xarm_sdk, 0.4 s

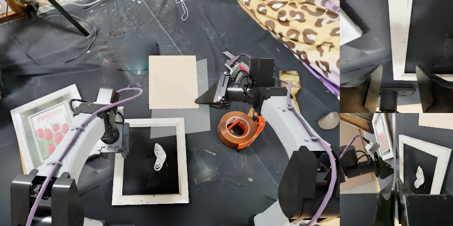R 394 -79 179, 34 84 -43, -2 -45 -89, 2. L 250 200 72, -1 1 -100, 1 -100 -1, 54. Camera 64 22 827, 40 -1 -91, -2 -100 0
right.set_servo_cartesian([393.8, -78.6, 179.1, -116.0, -7.8, -18.1])
right.set_gripper_position(19)
left.set_servo_cartesian([249.6, 200.0, 71.6, -179.6, 0.6, 0.8])
left.set_gripper_position(531)

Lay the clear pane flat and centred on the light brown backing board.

right.set_servo_cartesian([390.5, -79.0, 182.9, -113.3, -6.2, -16.4])
right.set_gripper_position(0)
left.set_gripper_position(523)
